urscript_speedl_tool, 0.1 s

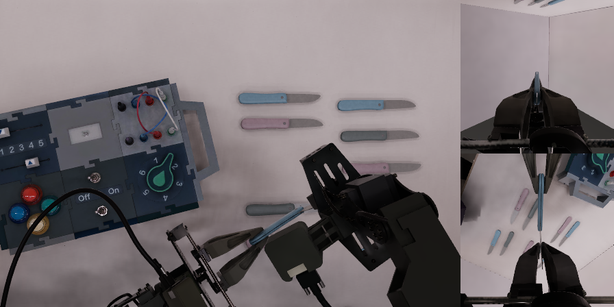R 195 619 -8, -3 100 6, -54 -7 84, 3. L 111 649 -60, 85 0 53, -53 0 85, 9. Camera 844, 11 99 9, 99 -11 0

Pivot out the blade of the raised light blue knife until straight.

speedl(in_tool([-0.010, 0.001, 0.031, 0.06, 0.04, -0.01]), a=5) # right
rq_move(251) # right
speedl(in_tool([0.000, 0.000, 0.000, 0.00, 0.00, 0.00]), a=5) # left
rq_move(255) # left
